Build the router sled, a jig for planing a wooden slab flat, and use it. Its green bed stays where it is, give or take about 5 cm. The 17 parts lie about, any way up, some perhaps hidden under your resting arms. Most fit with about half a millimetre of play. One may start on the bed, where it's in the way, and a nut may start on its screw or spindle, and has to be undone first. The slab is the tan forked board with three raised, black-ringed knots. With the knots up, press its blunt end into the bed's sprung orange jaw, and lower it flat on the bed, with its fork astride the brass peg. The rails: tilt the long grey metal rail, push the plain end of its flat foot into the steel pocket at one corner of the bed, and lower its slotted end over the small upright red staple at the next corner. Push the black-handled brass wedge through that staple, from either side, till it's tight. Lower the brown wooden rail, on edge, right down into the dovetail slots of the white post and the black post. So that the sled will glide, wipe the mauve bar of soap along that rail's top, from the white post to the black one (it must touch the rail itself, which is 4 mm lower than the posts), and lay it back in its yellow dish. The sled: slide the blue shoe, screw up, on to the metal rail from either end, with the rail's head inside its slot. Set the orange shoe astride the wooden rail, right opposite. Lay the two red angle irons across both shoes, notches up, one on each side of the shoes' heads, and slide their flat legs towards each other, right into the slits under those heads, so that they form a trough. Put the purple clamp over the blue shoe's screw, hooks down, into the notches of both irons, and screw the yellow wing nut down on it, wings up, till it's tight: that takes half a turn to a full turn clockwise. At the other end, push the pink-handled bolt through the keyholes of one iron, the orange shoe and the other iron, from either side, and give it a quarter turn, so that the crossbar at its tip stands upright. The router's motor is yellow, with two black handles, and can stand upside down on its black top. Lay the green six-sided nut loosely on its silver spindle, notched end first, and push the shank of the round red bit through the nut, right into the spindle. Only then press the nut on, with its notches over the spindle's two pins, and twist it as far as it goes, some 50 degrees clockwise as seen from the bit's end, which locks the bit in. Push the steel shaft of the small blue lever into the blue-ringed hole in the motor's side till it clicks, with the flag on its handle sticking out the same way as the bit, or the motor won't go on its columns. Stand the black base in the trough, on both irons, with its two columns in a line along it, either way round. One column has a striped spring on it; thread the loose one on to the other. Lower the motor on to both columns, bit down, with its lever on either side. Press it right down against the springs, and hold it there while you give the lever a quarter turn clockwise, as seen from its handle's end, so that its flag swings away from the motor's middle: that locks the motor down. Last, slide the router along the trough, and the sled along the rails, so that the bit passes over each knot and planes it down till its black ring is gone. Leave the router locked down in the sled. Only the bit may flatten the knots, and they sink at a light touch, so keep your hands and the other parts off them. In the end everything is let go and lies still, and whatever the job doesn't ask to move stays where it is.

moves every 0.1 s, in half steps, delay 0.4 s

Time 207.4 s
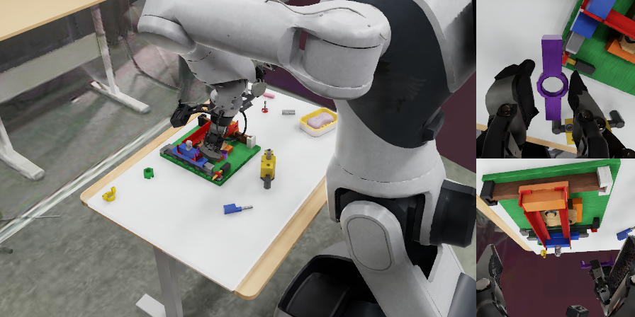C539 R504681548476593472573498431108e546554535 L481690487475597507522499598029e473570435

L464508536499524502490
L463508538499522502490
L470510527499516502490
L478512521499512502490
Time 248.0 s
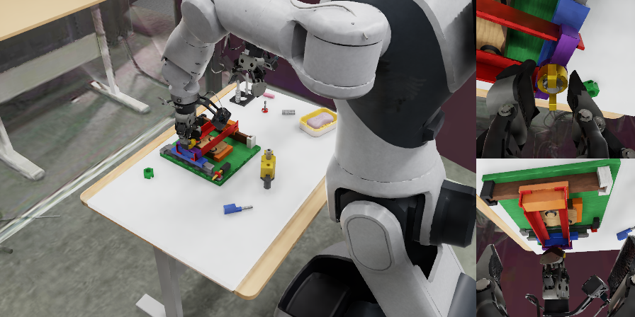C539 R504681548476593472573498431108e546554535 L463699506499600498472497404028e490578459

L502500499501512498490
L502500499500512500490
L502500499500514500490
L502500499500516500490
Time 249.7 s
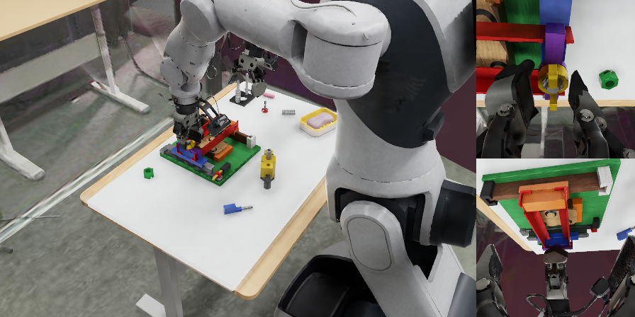C539 R504681548476593472573498431108e546554535 L464699506498600498446498416039e490577459

L498498501
R513510522501516498460 L498478501
R524522542501532496460 L498458501
R537530555502538494460 L497446505
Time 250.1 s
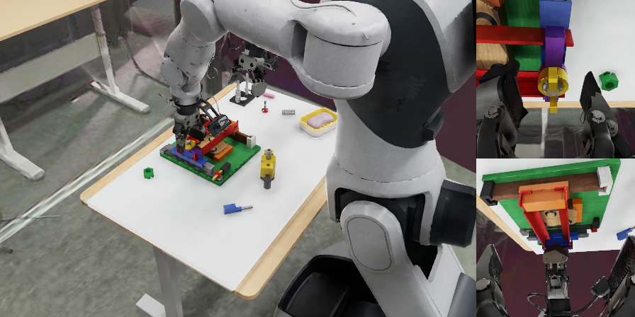C539 R504681548476593472573498431108e546554535 L464699506499600498445498416054e490577459

R537530555500538494477 L499446504
R537530555500538494488 L499468502e489476487
R537530555502538494500 L499488502e489494487
R535530555502538494500 L504500501
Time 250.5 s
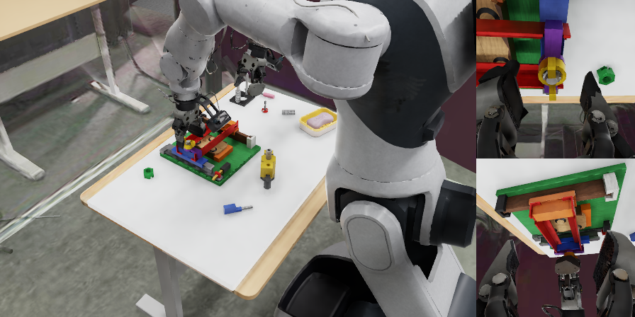C539 R506683553473593476562498422072e547555538 L464694506498600498445498416054e489573458

R536530553500538494500 L506502500
R535530555500538494500e521518539
R535528557502538494500e521518539
R531528554501540496500
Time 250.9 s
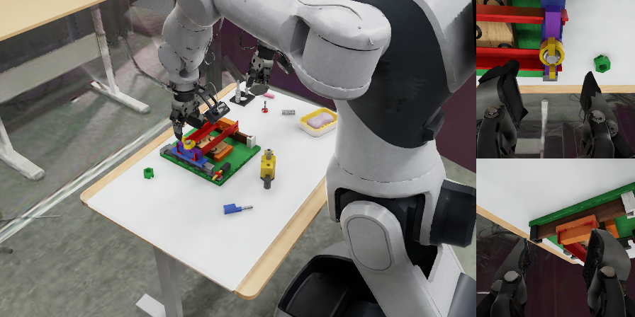C539 R512689564471594484539496408055e549558543 L463688506498600499446498416054e488568457

R532528552501538496500
R534530550499538496500
R534530552499538496500
R535530555502538494500 Le492504492
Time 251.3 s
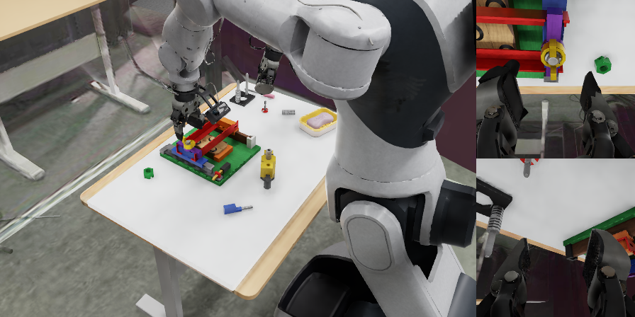C539 R519694575472596493512496401055e552562549 L464689506498600499446498416054e488568456

R534528552502538494500 Le490506491
R519518530501522498500
R516516527501518498500
R517516531499524498500
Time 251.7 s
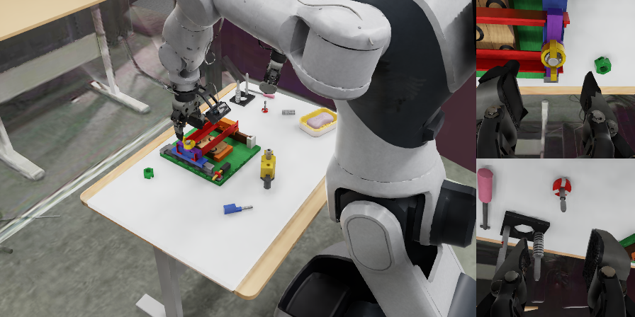C539 R525700586474597500484496401055e555566555 L464689506498600498446497416054e487568456

R520518532499524498500
R514512518501512498500
R511510513501510498500
R509508515501512498500
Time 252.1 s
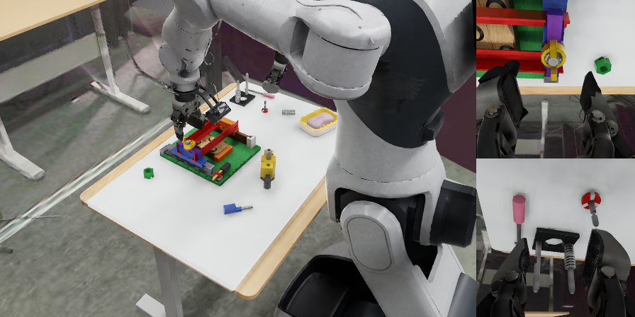C539 R530703593477597505466497406055e558570558 L464689506498600498446498416054e486569455

R510510517501512498500
R509508515500510500500
R507508512500510500500
R508508510501510498500
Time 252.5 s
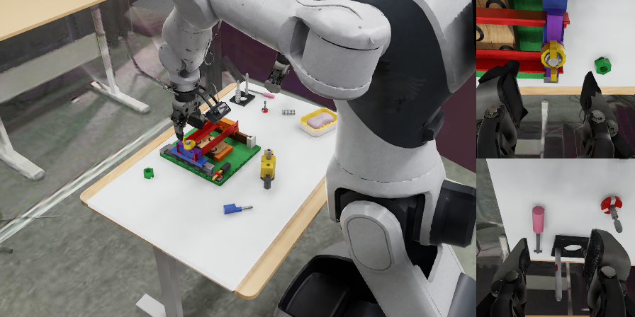C539 R532706598479598508456498410055e560572560 L464689506498600498446498416054e486569455

R506506510501508498500
R506506510500506500500
R504504507
R504502501
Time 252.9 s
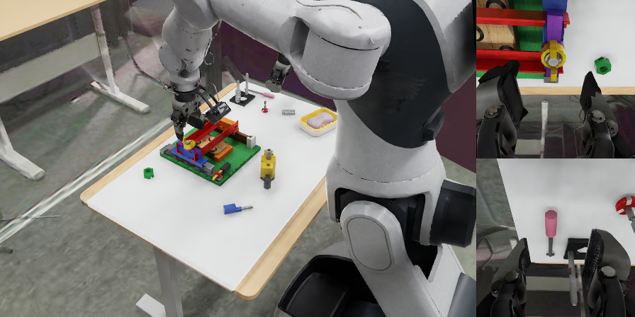C539 R534707601481598509450498414055e561574561 L464689506498600498446498416054e486569455

hold
hold
hold
hold
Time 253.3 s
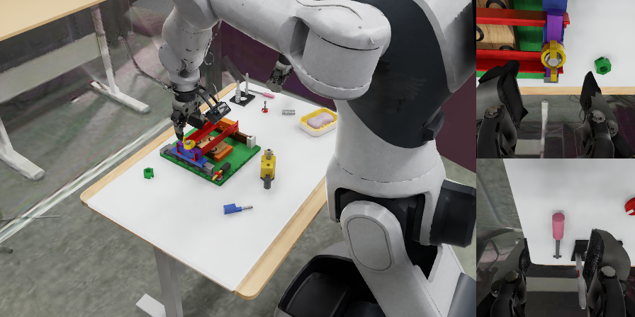C539 R535708602481598510447499415055e562575562 L464689506498600498446498416054e486569455

R490514506499502498485
R480526511499502498485
R485522509500500500490
R493522504
R495522505
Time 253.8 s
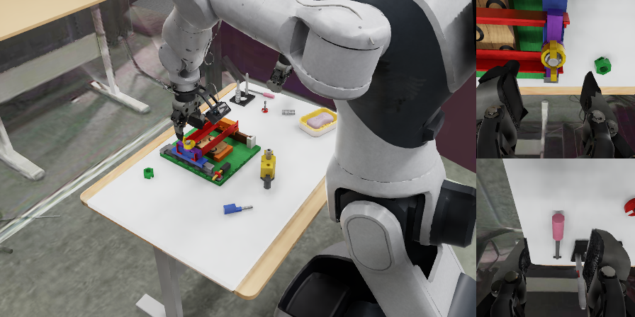C539 R535708602482598510446499416052e562576562 L464689506498600498446498416054e486569455

R496518501
R498516499
R498516499
R500516500
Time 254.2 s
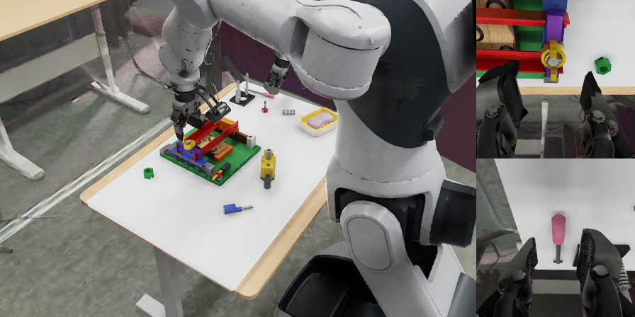C539 R532712604482598510446499416040e562581562 L464689506498600498446498416054e486569455

R500516500
R499516502
R498516501
R500510500
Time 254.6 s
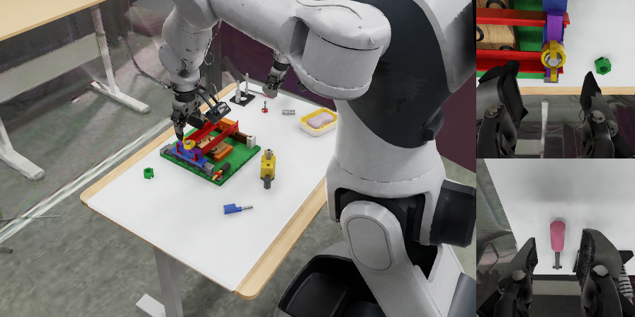C539 R531715604482598510446499416040e562584562 L464689506498600498446498416054e486569455

R501506498501500498460
R501502498501500498460
R501502498498500499473
R499502498498500499486
